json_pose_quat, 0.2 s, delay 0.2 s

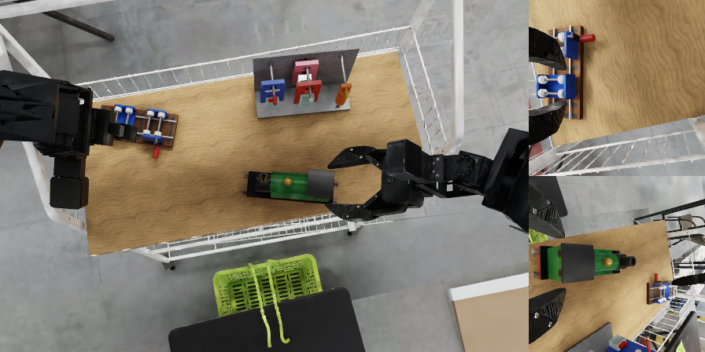R 359 -180 121, 26 72 -64, 94 -33 0, 66. L 553 169 106, 23 -8 -97, 35 94 1, 45. Camera 205 -27 979, 23 -6 -97, -24 -97 0
{"right": {"position": [0.359, -0.180, 0.121], "rotation": [0.244, -0.739, -0.524, -0.346], "gripper": 0.066}, "left": {"position": [0.553, 0.169, 0.106], "rotation": [0.123, 0.178, 0.976, -0.017], "gripper": 0.045}}

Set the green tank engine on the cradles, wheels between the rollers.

{"right": {"position": [0.359, -0.180, 0.122], "gripper": 0.067}, "left": {"position": [0.552, 0.169, 0.127], "rotation": [0.126, 0.178, 0.976, -0.020], "gripper": 0.047}}
